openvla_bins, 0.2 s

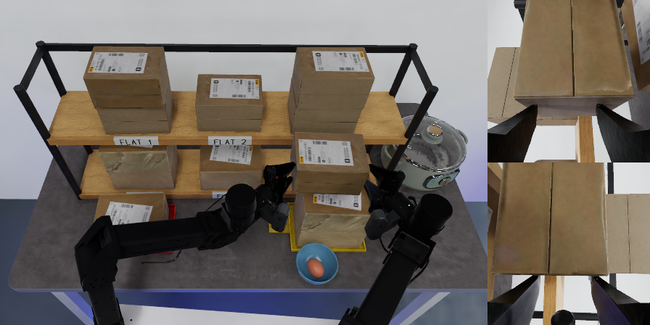R 304 30 941, -46 -67 59, 2 -67 -75, 50. L 113 25 949, 69 -57 45, -1 60 80, 58. Camera 1084, 2 -61 -79

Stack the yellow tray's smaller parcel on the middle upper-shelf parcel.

113 116 118 129 125 124 140 113 116 119 128 126 125 165
